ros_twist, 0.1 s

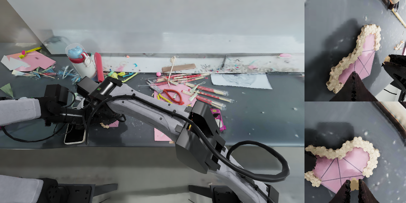R 290 161 40, 20 17 -97, 59 -80 -2, 11. L 278 219 25, 18 -69 -70, 12 -69 71, 0. Camera 57 -4 562, 51 1 -86, 1 -100 -1

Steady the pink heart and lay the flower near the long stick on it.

right_twist: {linear: {x: 0.002, y: -0.002, z: -0.013}, angular: {x: 0.00, y: 0.00, z: 0.00}}
right_gripper: {position: 0.005}
left_twist: {linear: {x: 0.000, y: 0.000, z: 0.006}, angular: {x: 0.00, y: 0.04, z: 0.00}}
left_gripper: {position: 0.000}
